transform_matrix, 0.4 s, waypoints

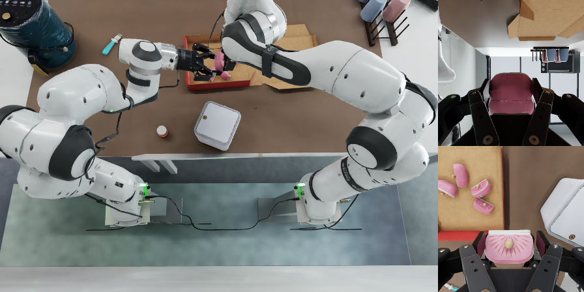R 411 -10 256, -1 17 -99, -100 -7 -1, 69. L 411 11 225, 5 -93 -36, 100 5 1, 64. Camera -156 16 1131, 27 0 -96, -1 -100 0
right matrix: 0.073 -0.997 -0.005 0.411 -0.984 -0.072 0.166 -0.010 -0.165 -0.007 -0.986 0.256; gripper: 0.069
left matrix: -0.011 0.999 0.053 0.411 0.357 0.053 -0.932 0.011 -0.934 0.009 -0.357 0.225; gripper: 0.064

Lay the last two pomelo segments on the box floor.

right matrix: 0.071 -0.997 -0.015 0.414 -0.984 -0.073 0.161 -0.006 -0.162 0.003 -0.987 0.254; gripper: 0.023
left matrix: -0.010 0.998 0.056 0.411 0.356 0.056 -0.933 0.011 -0.934 0.011 -0.356 0.224; gripper: 0.024
